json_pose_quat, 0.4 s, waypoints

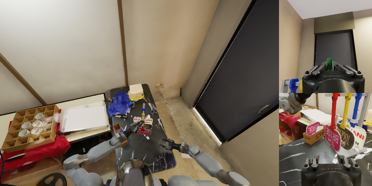R 392 -237 190, 43 80 -42, 88 -47 0, 53. L 496 -47 405, 46 -78 42, -86 -51 0, 15. Camera -47 -12 1398, 66 -1 -75, -1 -100 1
{"right": {"position": [0.392, -0.237, 0.190], "rotation": [0.276, -0.723, -0.433, -0.461], "gripper": 0.053}, "left": {"position": [0.496, -0.047, 0.405], "rotation": [0.417, 0.470, -0.267, 0.730], "gripper": 0.015}}

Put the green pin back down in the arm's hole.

{"right": {"rotation": [0.275, -0.723, -0.433, -0.462]}, "left": {"position": [0.498, -0.048, 0.398], "rotation": [0.416, 0.470, -0.266, 0.732], "gripper": 0.000}}
